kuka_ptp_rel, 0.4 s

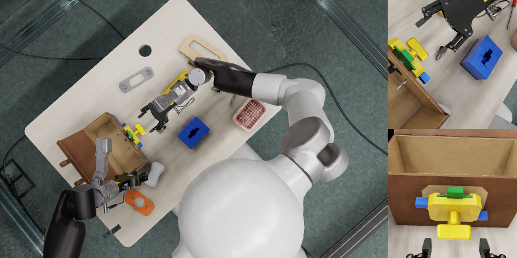R joints 23 28 -50 -68 17 -10 48, 371 26 89, 7 91 -40, 100 -7 2, 58. L joints -87 70 116 -118 -92 49 -9, 250 162 190, -11 -48 -87, -65 -63 43, 28. Camera 182 -22 1421, 5 -4 -100, -67 -74 0

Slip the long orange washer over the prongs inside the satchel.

R: PTP_REL {A1 -0.06, A2 0.01, A3 0.01, A4 -0.11, A5 -0.03, A6 0.05, A7 -0.05}
R: GRIP(58.6)
L: PTP_REL {A1 -1.90, A2 4.23, A3 4.86, A4 -4.40, A5 21.70, A6 2.49, A7 -7.39}
L: GRIP(28.2)
